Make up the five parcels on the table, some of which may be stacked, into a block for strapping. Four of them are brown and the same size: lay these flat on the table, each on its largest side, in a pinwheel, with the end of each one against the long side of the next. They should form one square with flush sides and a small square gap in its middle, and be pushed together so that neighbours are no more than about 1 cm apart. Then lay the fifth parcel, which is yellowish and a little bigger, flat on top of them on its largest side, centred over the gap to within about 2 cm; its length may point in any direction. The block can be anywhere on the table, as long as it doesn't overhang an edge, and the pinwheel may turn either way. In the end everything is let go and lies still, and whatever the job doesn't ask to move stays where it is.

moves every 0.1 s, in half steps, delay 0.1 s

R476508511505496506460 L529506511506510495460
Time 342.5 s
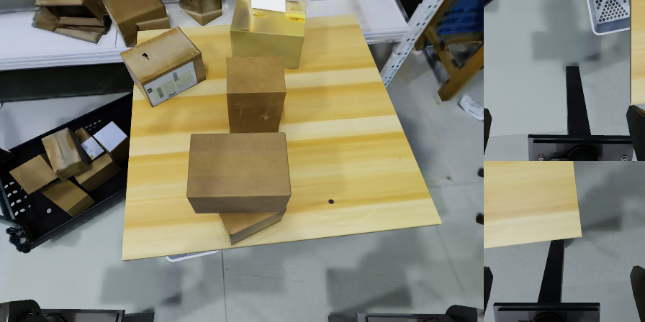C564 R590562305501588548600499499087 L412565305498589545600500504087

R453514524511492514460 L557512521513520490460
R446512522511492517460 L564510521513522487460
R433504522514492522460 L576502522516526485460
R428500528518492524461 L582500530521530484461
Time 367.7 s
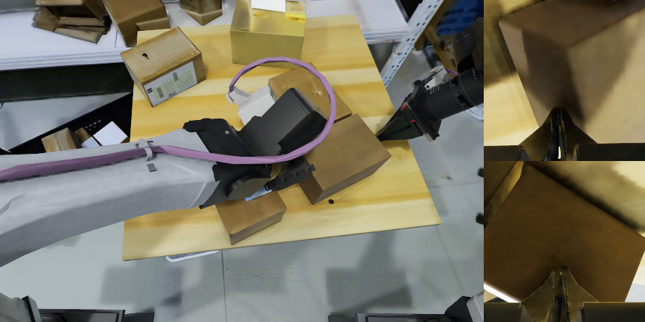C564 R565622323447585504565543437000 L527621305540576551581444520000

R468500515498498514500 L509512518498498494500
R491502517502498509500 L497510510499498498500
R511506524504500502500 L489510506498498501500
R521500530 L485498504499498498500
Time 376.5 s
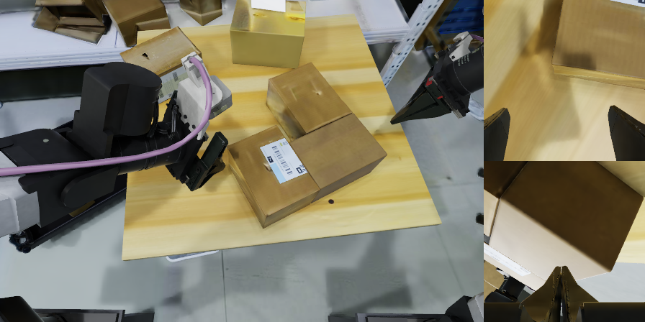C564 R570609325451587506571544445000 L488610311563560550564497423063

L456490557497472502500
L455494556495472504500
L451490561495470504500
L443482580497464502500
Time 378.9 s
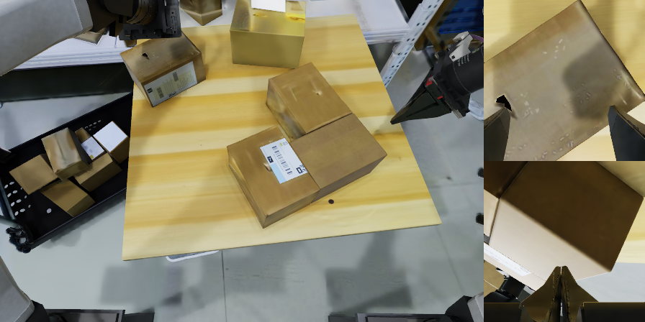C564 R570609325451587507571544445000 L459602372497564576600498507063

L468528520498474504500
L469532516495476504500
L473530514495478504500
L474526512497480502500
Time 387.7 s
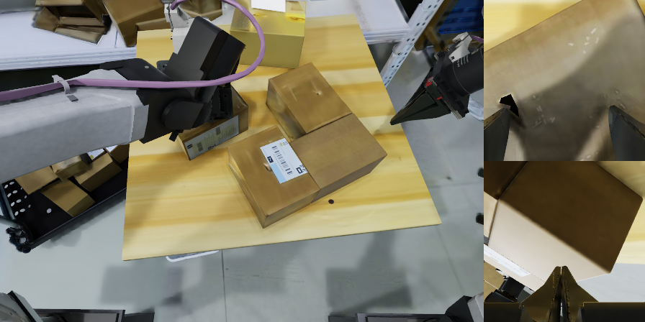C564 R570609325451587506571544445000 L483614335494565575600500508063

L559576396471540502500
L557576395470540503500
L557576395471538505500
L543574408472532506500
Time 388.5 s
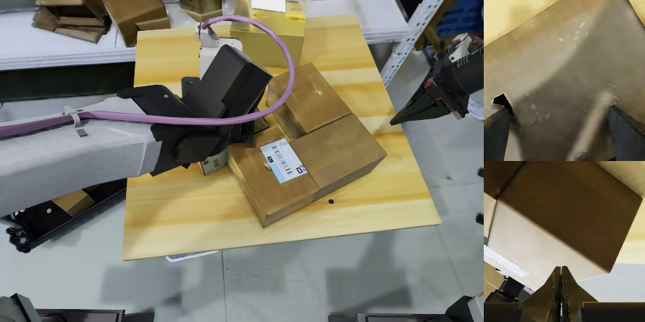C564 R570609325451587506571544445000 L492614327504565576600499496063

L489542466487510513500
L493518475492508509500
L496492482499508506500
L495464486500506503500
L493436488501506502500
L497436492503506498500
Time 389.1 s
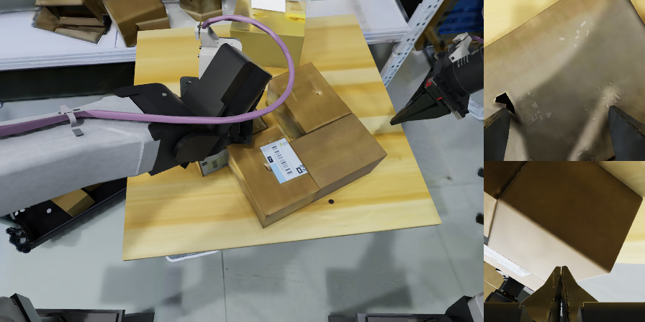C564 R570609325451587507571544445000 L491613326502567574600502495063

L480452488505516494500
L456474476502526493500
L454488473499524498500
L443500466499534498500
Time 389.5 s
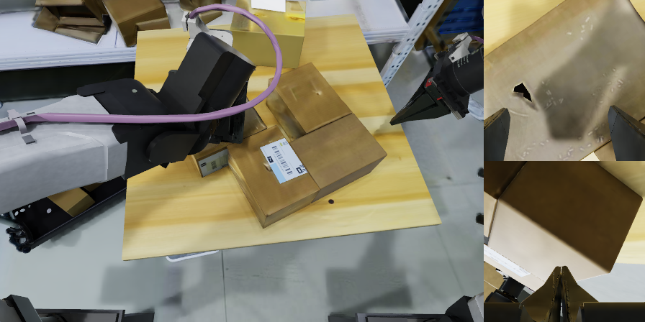C564 R570609325451587507571544445000 L487608324508566575599500489063

L442504461501546494500
L429506451502554493500
L436500454507560492500
L451510450508564494500
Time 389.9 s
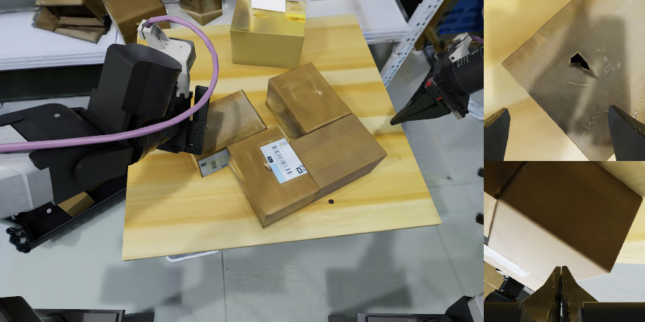C564 R570609325451587507571544445000 L473608320525563573596496472063

L458522449508566494500
L472540451507568492500
L482552454507570492500
L500564457507572492500
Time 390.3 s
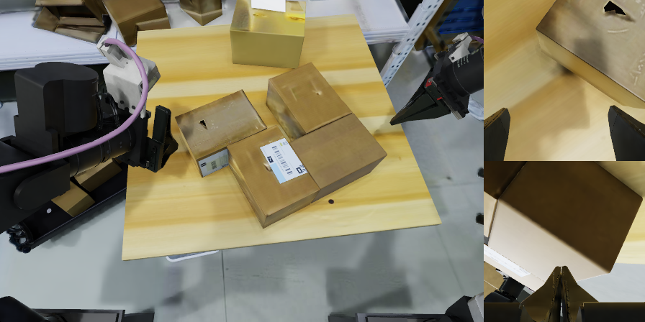C564 R570609325451587507571544445000 L464613317542560568587494452063

L512568463509570493500
L520552467508556494500
L530542477508552494500
L536524495514546492500
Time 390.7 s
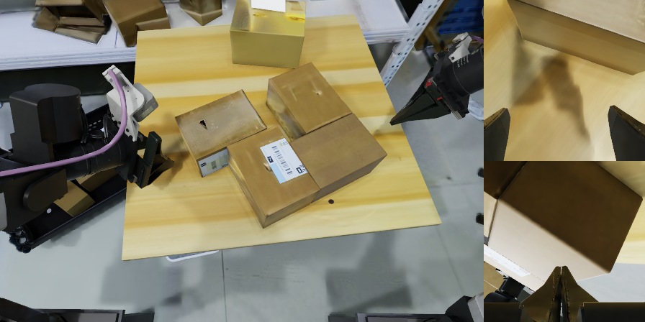C564 R570609325451587507571544445000 L464622315561556557571493430063

L533522500513542490500
L532508498509532493500
L528494501509524493500
L528482506512518493500
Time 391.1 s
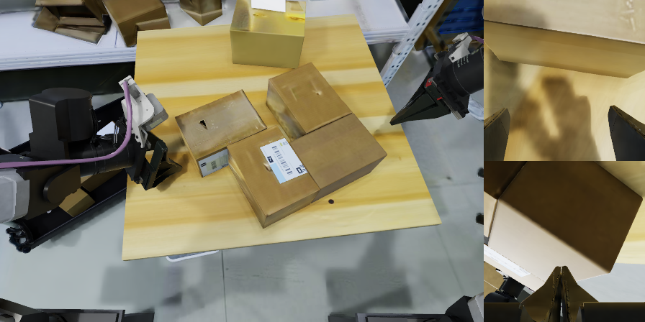C564 R570609325451587507571544445000 L468627316570553548559494420063

R501498502 L529478511512516493500
L527480512509514493500
L527480512509514493500
L527480509509514493500
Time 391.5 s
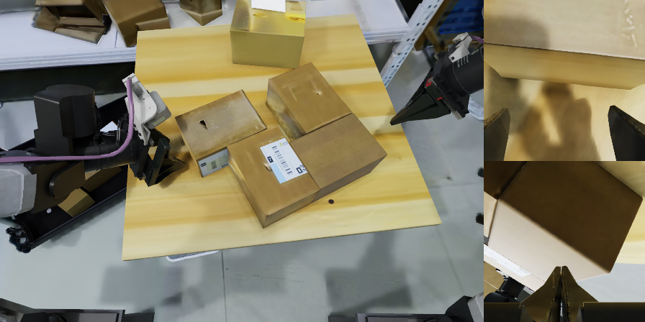C564 R570609325451587507571544445000 L469626318573550547557495418063

L526482505509512495500
L523482500508512497500
L520482497506510495500
L517484499506510495500
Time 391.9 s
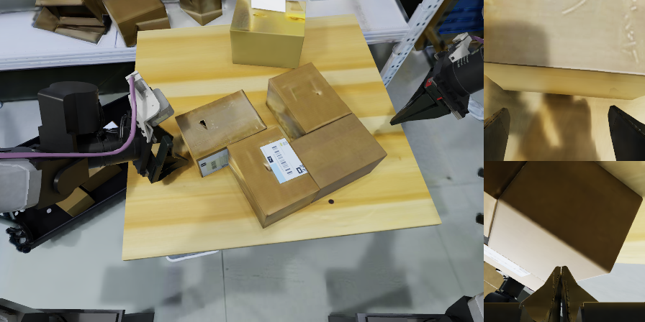C564 R570609325451587507571544445000 L471626319574549547555496417063

L516484498505510496500
L516486498505508496500
L516484498506508495500
L515486496505508496500
L516486495505508496500
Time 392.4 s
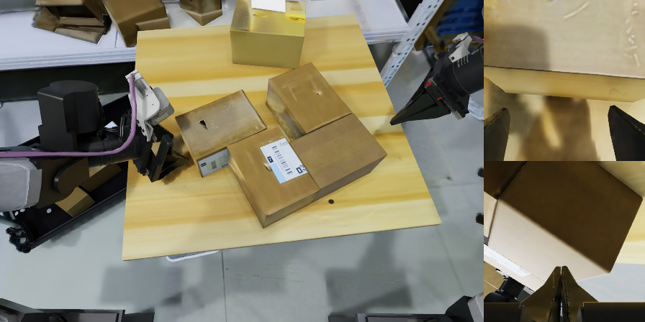C564 R570609325451587507571544445000 L471626320574548547555496417063

L515488493505508496500
L515488493505508496500
L514488495505508496500
L515488493503508498500
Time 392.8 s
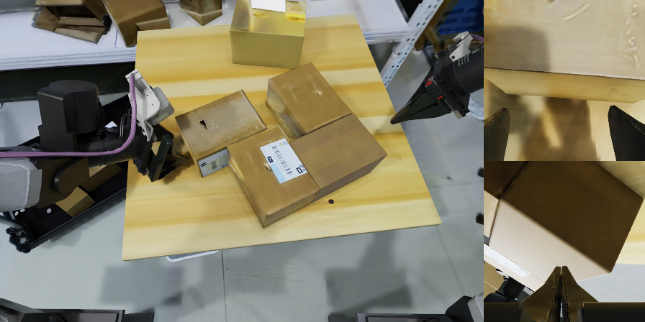C564 R570609325451587507571544445000 L471625320574548547555497417063

L515488493503508498500
L514488495505508496500
L514488495505508496500
L514488495503508498500
L514488495505508496500
L514488495505508496500
L514488495503508498500
L514488495505508496500
L514488495505508496500
L514488495505508496500
L514488495505508496500
L514488495505508496500
L514488495503508498500
L532492505503508498500
L550496519502508499500
L565496525500510500500
L565494528500508500500
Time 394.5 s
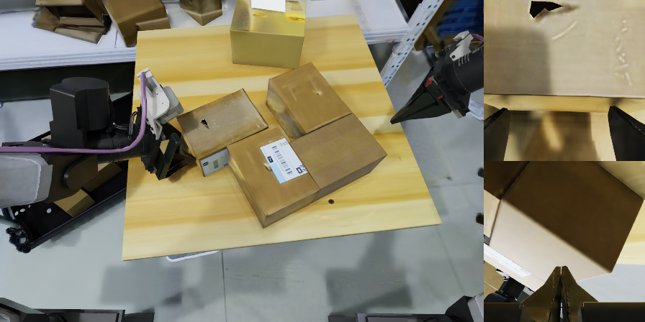C564 R570609325451587507571544445000 L476626321576548544552497414063

L564492526502508499500
L563494522499508498500
L545496516499506498500
L531494511
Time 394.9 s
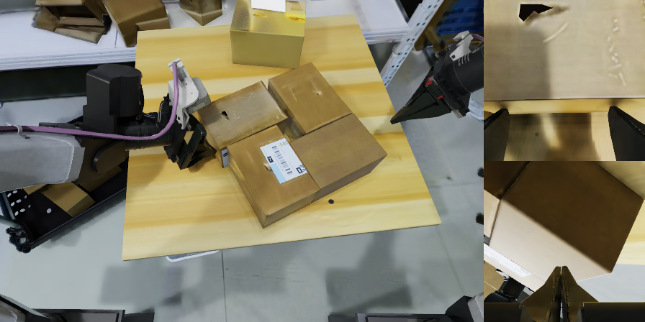C564 R570609325451587507571544445000 L487626326578548540547497412063

L512494499
L501492492
L492470486500504497500
L481448482505506496500
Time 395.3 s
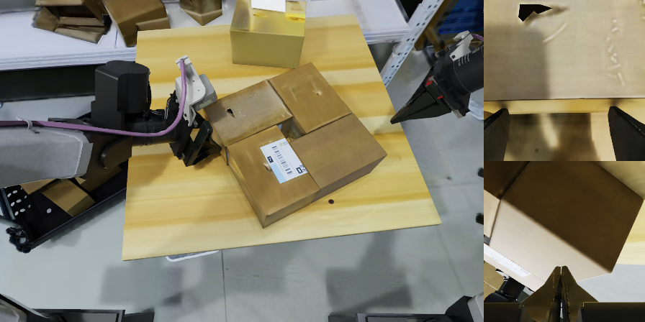C564 R570609325451587507571544445000 L487627326578550539547496412063

R492502516501502504500 L477418500511504491460
R482502532502506506500 L472400522517502486460
R475504540502508509500 L472408532516502488460
R470500556505512514500 L475418550515500486475
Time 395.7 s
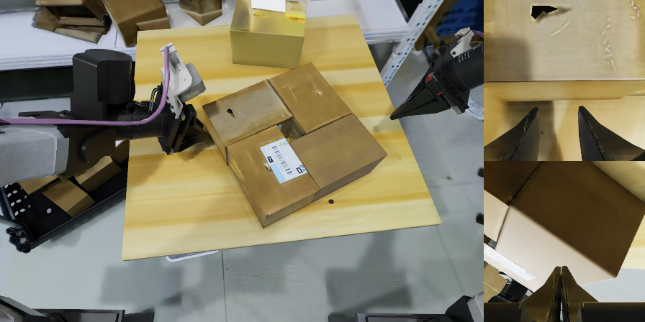C564 R570608328451587510570545445000 L483618326579547540547496412019

R463492569509514515500 L477426561515500483486
R459486578512514516500 L473436569512498483500
R465488550507510512500 L482462545506500488500
R467488549505510514500 L490472546504500489500
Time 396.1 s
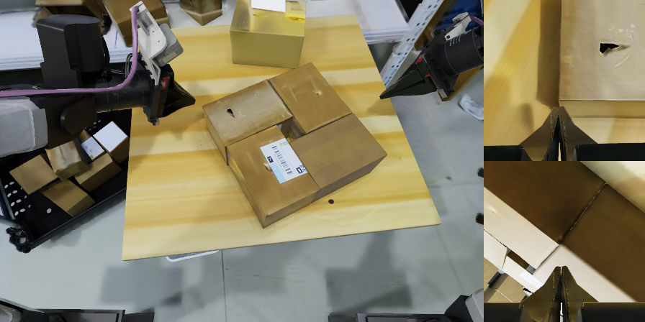C564 R567607341448583521563554444000 L478608338580538547551499414000

R466490557508512514500 L496464556507500487500
R462488572511514514500 L493454576512496486500
R466492547505510514500 L492464555509498488500
R466494547503510513500 L496472554507496489500
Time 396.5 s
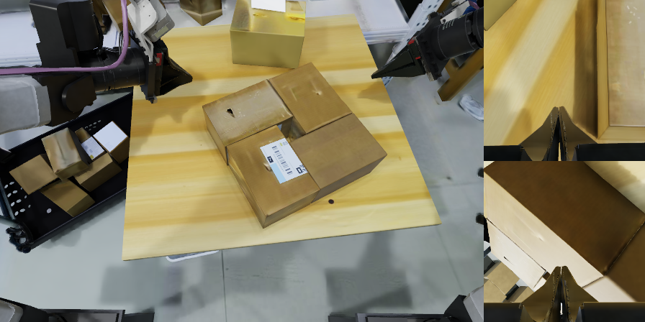C564 R565605350447579530558560445000 L477604347580532550552501415000

R466492554505510514500 L499474564507494489500
R463492567509512515500 L499472580509492488500
R468496543504508512500 L495478559505492491500
R468498543503510513500 L497482561505492491500
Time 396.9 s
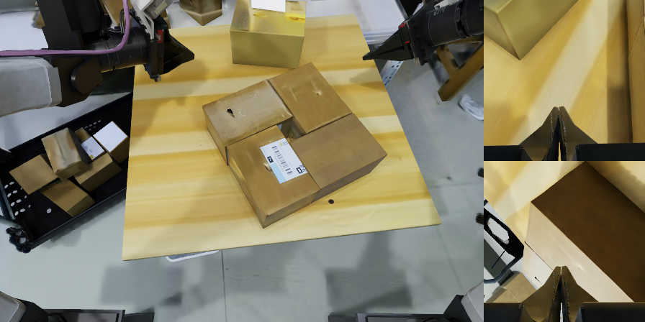C564 R562604359446574539552566446000 L478600358581526553554504416000

R469496555507510512500 L501480573509490488500
R466496567510512513500 L500480588510488487500
R469502545503508510500 L496490564503490490500
R467504546503510510500 L502492562504490489500
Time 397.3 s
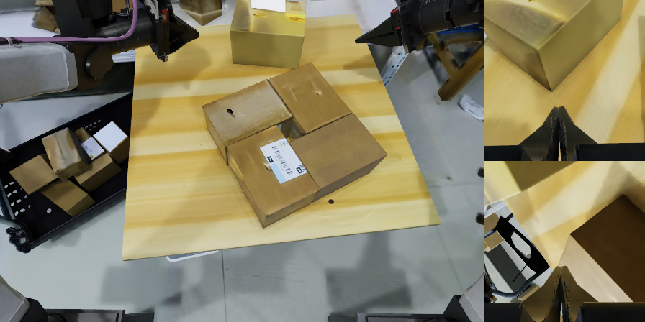C564 R560602369445569547546572448000 L479598369580518557557506418000

R469504557507514509500 L512486571510490487500
R466504570513516510500 L521488582512488486500
R473510546503514508500 L515498559504490489500
R472518545502514509500 L515504559504490489500
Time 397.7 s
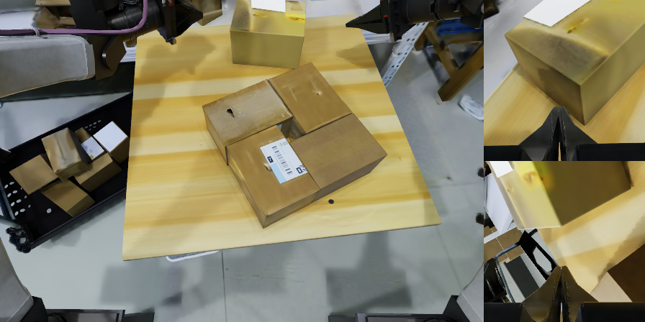C564 R556601378445562557540579452000 L480597381578510562562507422000

R469516555509516511500 L522498567512490486500
R467518561511516511500 L526500573513488485500
R468524540503514510500 L523510553506490488500
R471534531499512508500 L524518540503492488500
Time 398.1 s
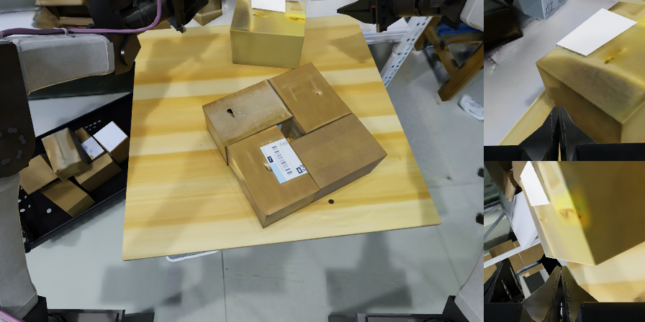C564 R553600388447553566532585458000 L483598392575500566566509426000

R474534528501512507500 L523512536506494488500
R474536522502510506500 L522514531507494489500
R474544515496508505500 L521520524504494492500
R476552508494506505500 L519518518502494493500
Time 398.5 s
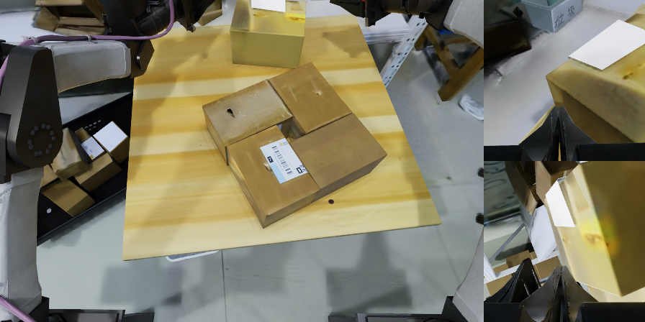C564 R550598394448545573527589464000 L486601398572493569569509428000

R479556506492506503500 L518510516502496493500
R481556505492506503500 L515506516502496493500
R481552505492504503500 L514506515502496493500
R480552503492504503500 L514508515504496495500
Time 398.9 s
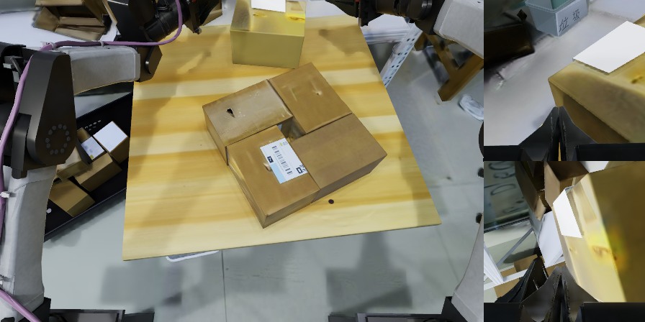C564 R548600396449542575524591466000 L487603401571490570571509430000

R481552502494504502500 L516510511504498495500
R483548498493504501500 L513506507
R485548494490502500500 L512504503
R488548494490502500500 L508498501
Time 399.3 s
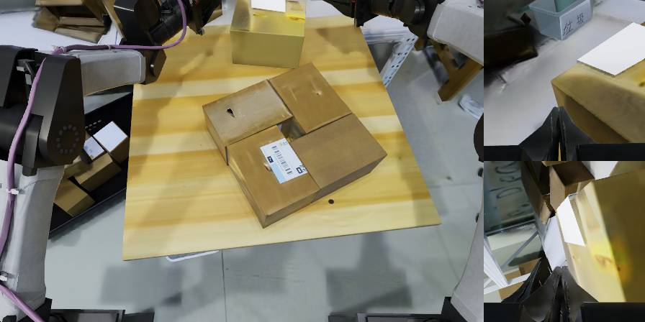C564 R547600397449540576523592467000 L488605402570489571571509431000

R488546494490502500500 L508496501
R487546493490500500500 L510496500
R488546491490500500500 L510496500
R487546493490500500500 L510496500
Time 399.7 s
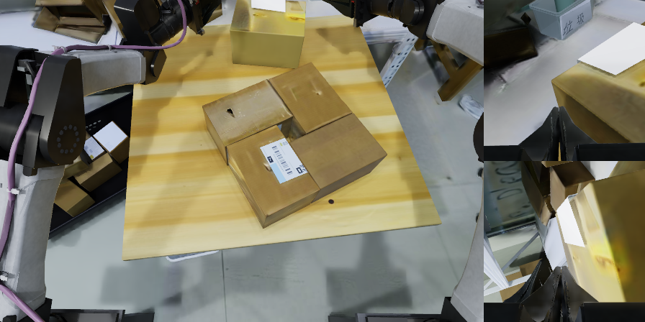C564 R547601397449540576522592467000 L488605402570489571571509431000

R488546491490500500500 L510498500
R488546491492500499500 L510498500
R487544493492500499500 L508500501
R488544491489500499500 L506500501
R488544491490500500500 L504502502
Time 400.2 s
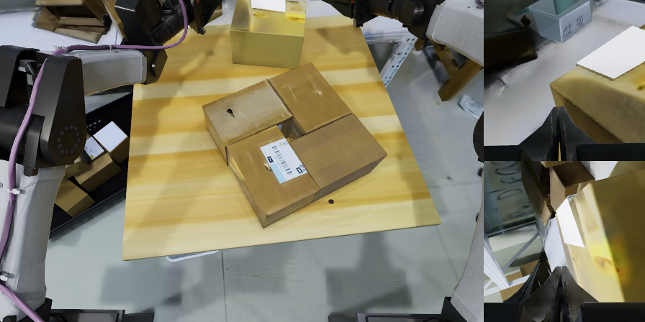C564 R547601397449540576522592467000 L488604402570488570571509431000

R487542493492500499500 L506502501
R487542493492500499500 L506502501
R487542493492500499500 L506502501
R487542493492500499500 L506502501
R487542493492500499500 L506502501
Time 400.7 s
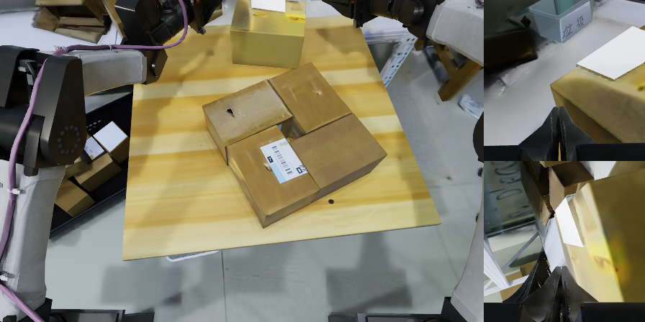C564 R547601397450541576522591466000 L488604402570488571572509431000

R489538493492500499500 L504502499
R495528496494500499500
R502512499
hold
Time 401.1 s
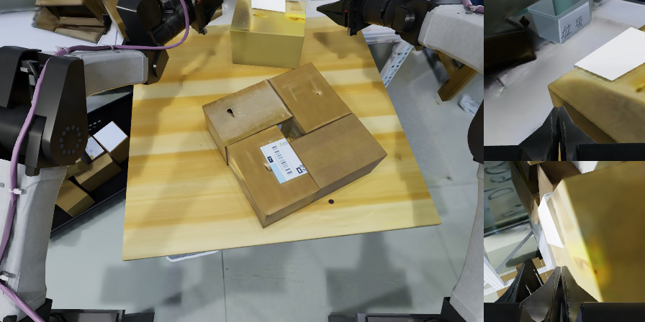C564 R546606396449543575523590463000 L489604402570488570571508431000

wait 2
R500516500 L500528497496500501500
R499530498 L502552493494500502500
R494552499 L507574492494498502500
R489570499 L513588490492498503500
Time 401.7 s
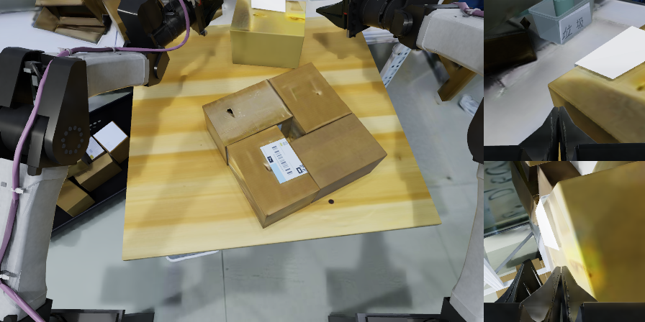C564 R546609397450542576523591465000 L489606402570486570572509431000

R477564503 L522580493495498504500
R466548506497500502500 L531562494
R462512507502500503500 L529538492500502503500
R466486506505498504500 L529510492
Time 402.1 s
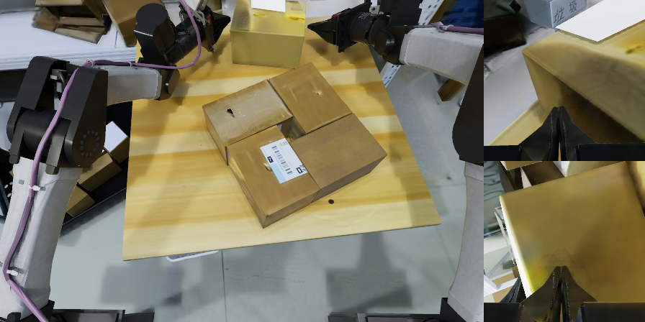C564 R542618397449543575523590463000 L493617401570489571572507431000

R467476500505494504500 L530490489506506501500
R459474494504490505500 L540486479504512502500
R449470489505486506500 L552486472504518502500
R438466485506482508500 L564484465504522502500
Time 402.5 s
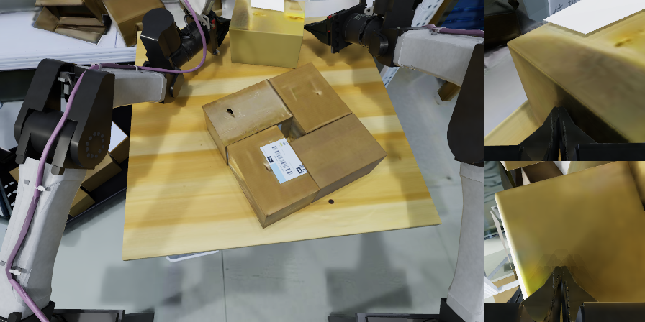C564 R541618397450543575522590463000 L494618401569488572573507432000

R438454485506482508500 L566470461506524501500
R435444485509480508500 L568458460507524499500
R436422484512480509500 L568442457507524499500
R435400482513480507500 L567426456507524499500
R436366479515480509500 L566406451507524499500
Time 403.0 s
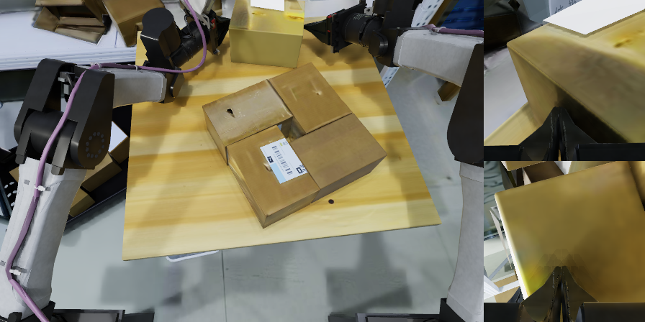C564 R541618397450543575522590463000 L494618401569488572573507432000

R437364481517480509500 L566404451507524499500
R436364484522480508500 L566408451510524500500
R436372484522480508500 L566426451509524498500
R436348479522480508500 L564426445504526502500
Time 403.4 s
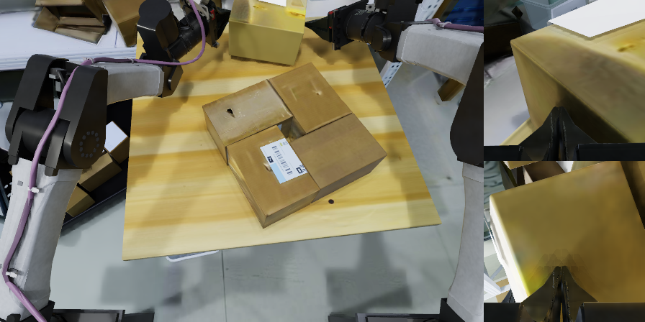C564 R541616397450544575522590461000 L494612401569488572573508432000

R437354478522480508500 L564434445503526500500
R438352482525480509500 L564430445506526501500
R438360485525480509500 L565438447507526499500
R439338467519480508500 L565408434506526501500
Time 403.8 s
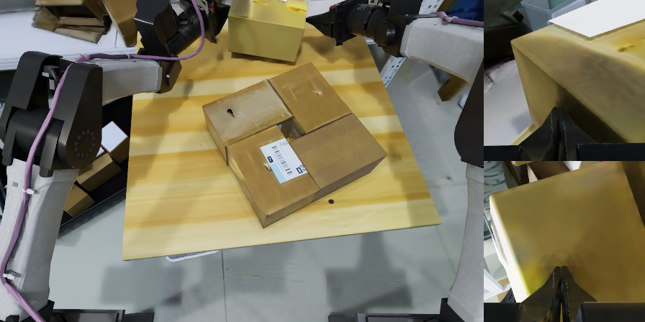C564 R541612396450544574522590461000 L494609401568488572573508432000

R440348465519480508500 L565414434504526502500
R439348471525480509500 L565412437507526499500
R442364477525480509500 L565424444509526498500
R442352461519482508500 L566408431504526502500
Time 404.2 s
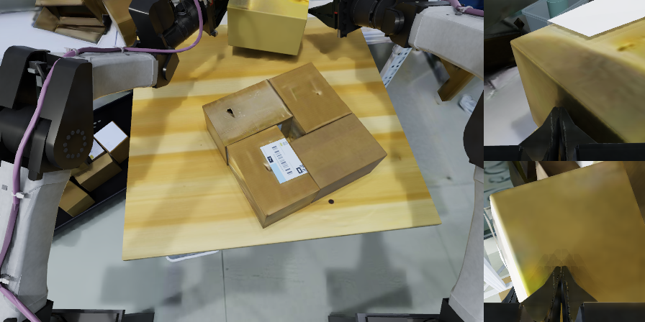C564 R541605395450544575522590462000 L494602400568487572573508432000

R442364461516480508500 L566420431501526502500
R443364466519480508500 L565416434507526499500
R446350438519482508500 L568394409510528500500
R446370441516482508500 L567418410506528501500
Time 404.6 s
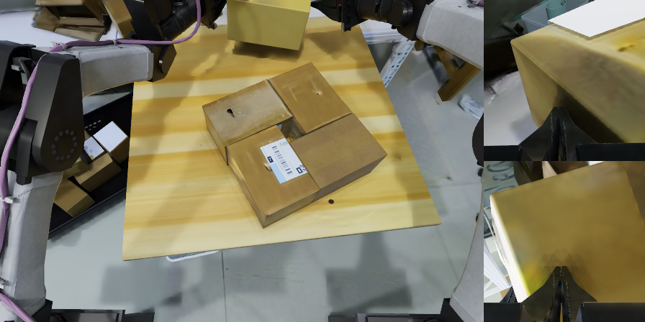C564 R541600393450545574522589461000 L495598398569489572573507432000

R451360411513482507500 L570394388507528499500
R448382427512482509500 L568410404507528499500
R451404411511482507500 L568430389506528501500
R454420402509482508500 L570448375504528502500
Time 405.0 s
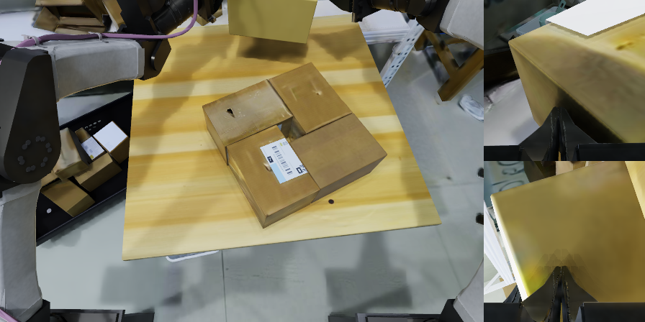C564 R542589385450543576522590463000 L496587390570487571572508431000

R457430386509482508500 L570458359503528500500
R454424412512480509500 L568452382506528501500
R456424410512480509500 L568452379507528499500
R458432401512480509500 L566458367507530499500
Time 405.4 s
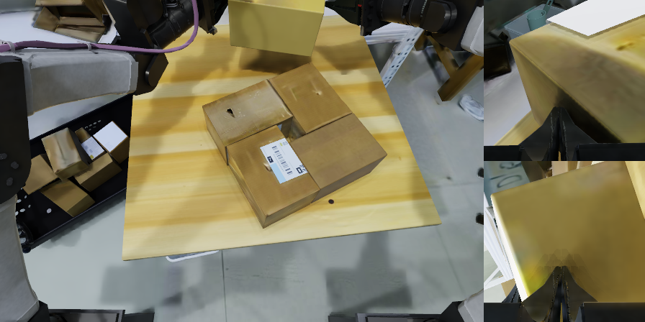C564 R543588375451544575521590462000 L497586380570488571572507431000

R463442384510480510500 L568470353504532502500
R460438407510480510500 L567466374506532501500
R463438407512480509500 L566466373506530501500
R467444402510482510500 L566472363506532501500
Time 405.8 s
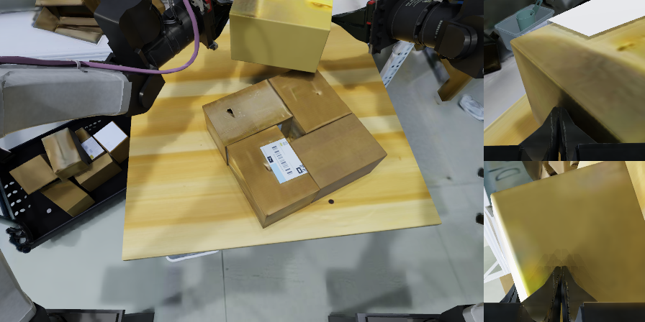C564 R544586363451544576521590462000 L498584369570488570571508430000

R471450388510482510500 L565478348504532502500
R470444412512482509500 L562472371506532501500
R472446412510482510500 L560474372506532501500
R475454406510482510500 L560480365504532499500
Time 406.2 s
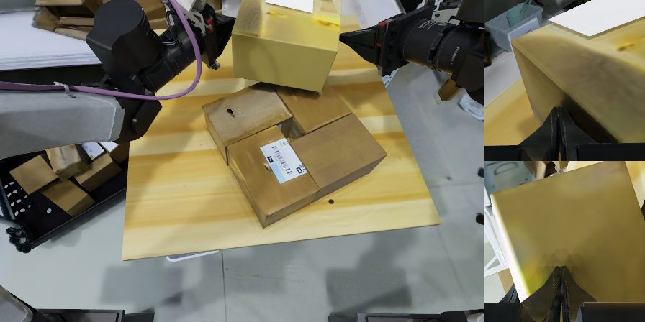C564 R545586350452544576521590462000 L499584357570488570571508430000

R479462392507484509500 L559486351504532499500
R477458412510484510500 L556482373504532499500
R476462414510484510500 L553484375504530499500
R477474409507484509500 L551494369503532500500
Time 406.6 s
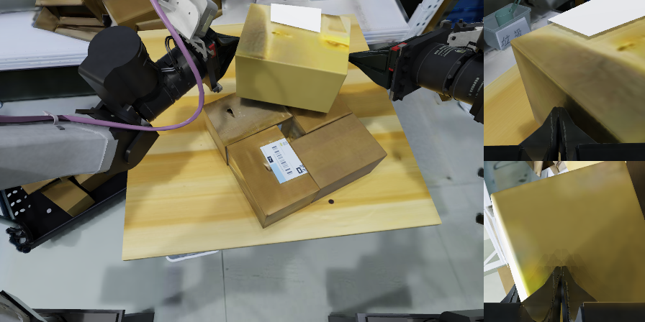C564 R547585337453543577521590463000 L501583344571487569570508430000

R479480402506484508500 L550500365503532500500
R478474416507484509500 L548494379506530501500
R475480436507484509500 L546504396504530502500
R474488450505482509500 L542516411501530502500
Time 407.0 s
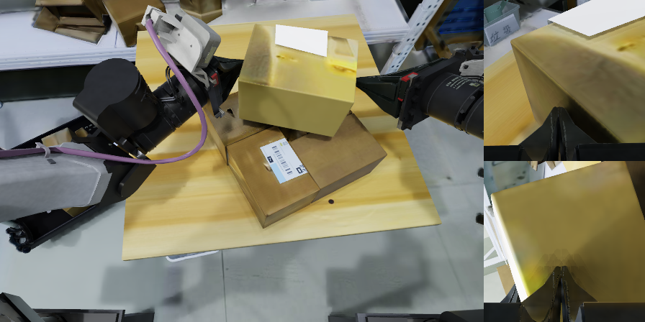C564 R548587327454542578520591463000 L502585334571487569570508429000

R472494458505482509500 L543522418500530503500
R473488462507482509500 L544522423500530503500
R473482465507482509500 L545520427500530503500
R473480465507482509500 L544520430500532503500
